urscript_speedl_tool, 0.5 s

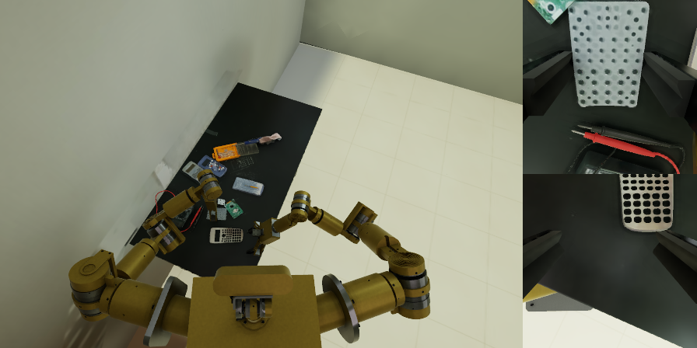R -42 1271 391, -51 86 0, 0 0 100, 81. L -207 1317 554, -1 100 0, -3 0 -100, 63. Camera 1324, 1 86 51, 100 -1 0

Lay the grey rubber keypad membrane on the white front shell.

speedl(in_tool([-0.081, -0.062, -0.058, 0.00, 0.00, 0.00]), a=5) # right
rq_move(26) # right
speedl(in_tool([0.000, -0.002, -0.001, 0.00, 0.00, 0.01]), a=5) # left
rq_move(91) # left
